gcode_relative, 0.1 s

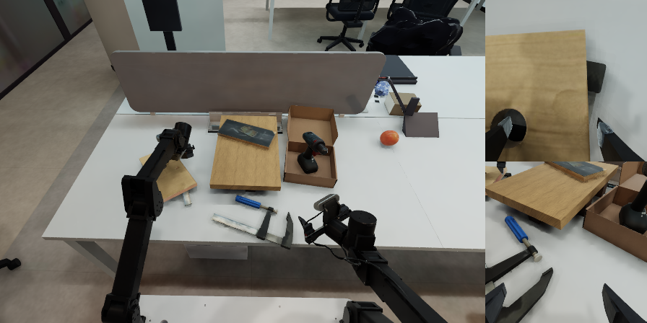R 303 -222 118, 78 48 -40, 52 -86 -1, 87. L 593 308 48, 37 41 -84, 57 -81 -14, 80. Camera -100 -12 826, 66 2 -75, 2 -100 -1

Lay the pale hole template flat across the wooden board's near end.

T1 G91 G1 X0.0 Y0.0 Z0.0 A0.0 B0.0 C0.0 S87.7
T2 G91 G1 X0.4 Y1.1 Z-2.6 A0.0 B0.0 C0.0 S78.8
